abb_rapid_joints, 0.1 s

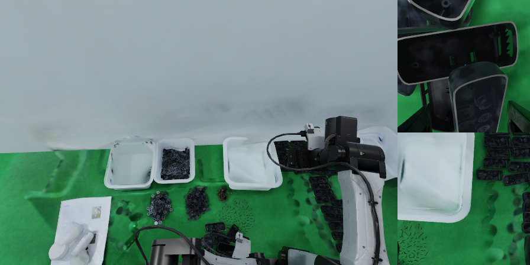R joints -13 76 99 -84 -6 -10, 274 -273 307, 49 1 -87, -1 -100 -1, 98. L joints -95 102 64 -65 -16 -77, 24 -23 38, 29 20 -94, -29 -91 -29, 59. Camera -55 77 884, 62 -2 -78, -4 -100 -1
T_ROB_R: MoveAbsJ [-12.7,76.2,98.6,-83.6,-6.3,-10.3], vmax, fine, tool0;
T_ROB_R: g_MoveTo 98.2;
T_ROB_L: MoveAbsJ [-95.0,102.4,64.1,-65.3,-15.6,-77.5], vmax, fine, tool0;
T_ROB_L: g_MoveTo 59.1;

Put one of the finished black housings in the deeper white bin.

T_ROB_L: MoveAbsJ [-95.0,102.4,64.0,-65.3,-15.6,-77.3], vmax, fine, tool0;
T_ROB_L: g_MoveTo 54.7;
